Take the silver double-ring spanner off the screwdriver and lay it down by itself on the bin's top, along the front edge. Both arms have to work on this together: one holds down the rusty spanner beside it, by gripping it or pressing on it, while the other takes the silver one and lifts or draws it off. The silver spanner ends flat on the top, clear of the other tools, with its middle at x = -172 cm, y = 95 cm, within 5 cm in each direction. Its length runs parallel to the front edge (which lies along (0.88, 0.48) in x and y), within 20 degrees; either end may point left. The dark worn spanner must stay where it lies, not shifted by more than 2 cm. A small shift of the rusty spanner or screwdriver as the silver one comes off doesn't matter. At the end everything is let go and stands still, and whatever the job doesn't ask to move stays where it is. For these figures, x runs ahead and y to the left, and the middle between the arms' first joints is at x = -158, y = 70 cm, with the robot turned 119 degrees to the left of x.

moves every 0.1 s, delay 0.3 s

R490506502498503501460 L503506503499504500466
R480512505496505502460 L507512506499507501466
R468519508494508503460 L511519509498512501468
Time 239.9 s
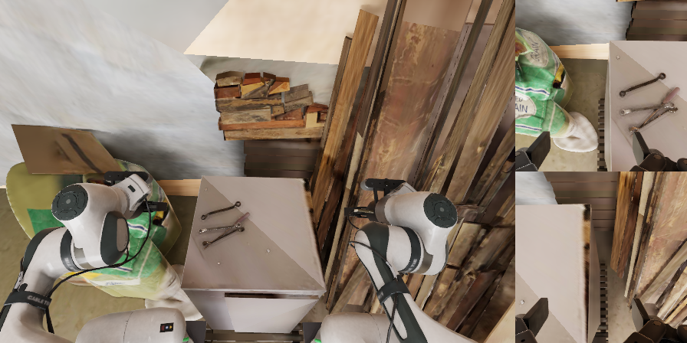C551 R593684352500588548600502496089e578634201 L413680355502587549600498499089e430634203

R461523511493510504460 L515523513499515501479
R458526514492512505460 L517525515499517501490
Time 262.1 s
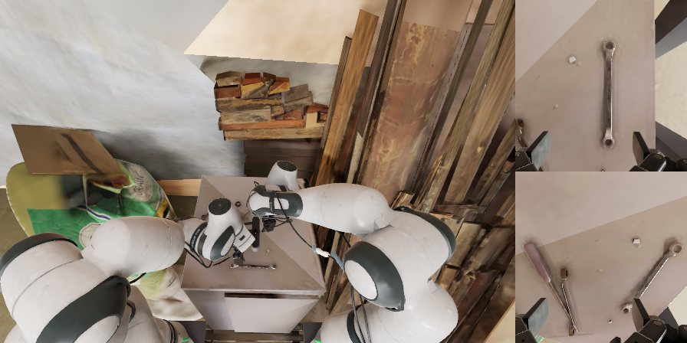C551 R506741370476596488542499409089e568610289 L491747342518598499499499400089e424606272

hold
hold
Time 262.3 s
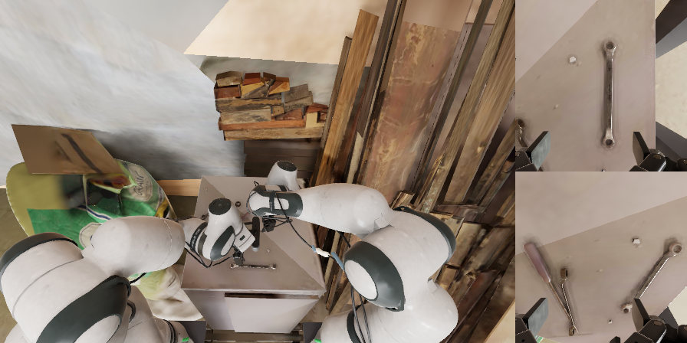C551 R506741370476596488542499409089e568610289 L491747342518598499499499400089e425606272

done
